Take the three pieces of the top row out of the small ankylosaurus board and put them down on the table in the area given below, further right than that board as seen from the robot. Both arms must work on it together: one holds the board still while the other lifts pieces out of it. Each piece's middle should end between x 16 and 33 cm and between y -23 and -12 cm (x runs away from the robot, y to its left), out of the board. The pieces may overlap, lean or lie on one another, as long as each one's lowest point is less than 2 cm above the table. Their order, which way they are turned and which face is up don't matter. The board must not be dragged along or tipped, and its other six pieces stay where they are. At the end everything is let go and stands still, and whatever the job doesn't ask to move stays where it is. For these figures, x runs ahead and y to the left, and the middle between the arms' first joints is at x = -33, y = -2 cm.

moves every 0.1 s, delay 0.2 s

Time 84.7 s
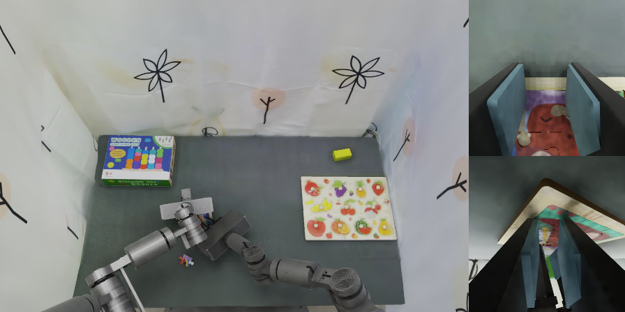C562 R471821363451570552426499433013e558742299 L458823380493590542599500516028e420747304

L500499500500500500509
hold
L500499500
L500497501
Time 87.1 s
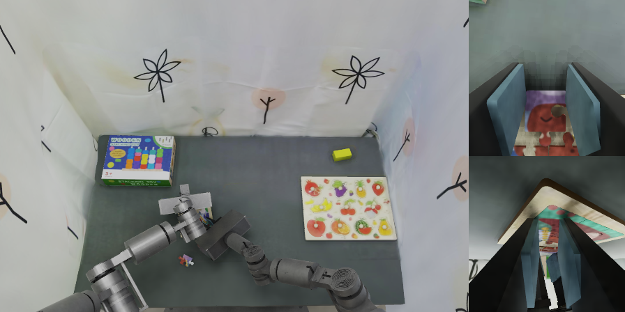C562 R471821363451570552426499433013e558742299 L456821383492590542599501516028e420744306

L500501501
L500501502
L499501502
hold
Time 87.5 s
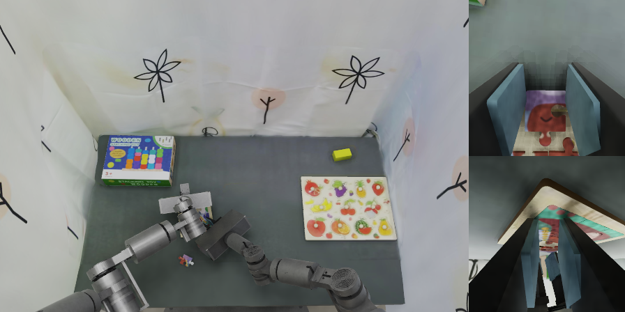C562 R471821363451570552426499433013e558742299 L456822384492590542599501516028e421743307

L500501500
L500501500500500500514
L500500500500500500510
hold
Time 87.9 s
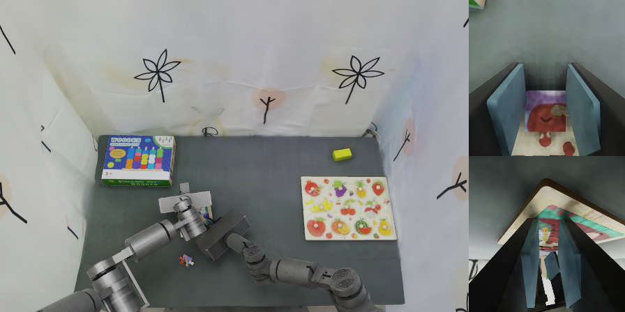C562 R471821363451570552426499433013e558742299 L456822385492590542599501516032e421743307

hold
hold
hold
hold
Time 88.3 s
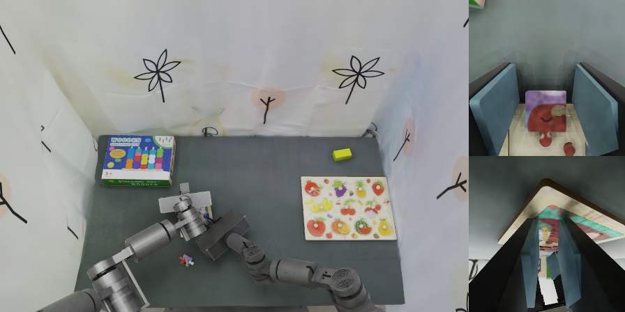C562 R471821363451570552426499433013e558742299 L456822385492590542599501516038e421743307

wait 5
L499500501
L499501501
L500502501
L500502500
L500502500
L500501500500500500495
L500500500500500500495
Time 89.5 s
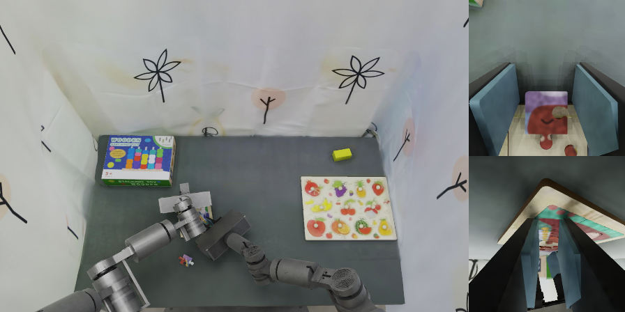C562 R471821363451570552426499433013e558742299 L456823385492590542599501516038e421743307

L500500501500500500495
L500500501500500500495
L500500500500500500495
L500500500500500500495
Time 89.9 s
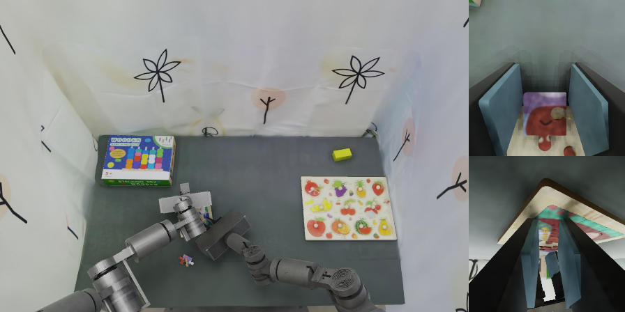C562 R471821363451570552426499433013e558742299 L456823385492590542599501516032e422743307

L500500500500500500495
L500500500500500500495
L500500500500500500495
L500500500500500500495
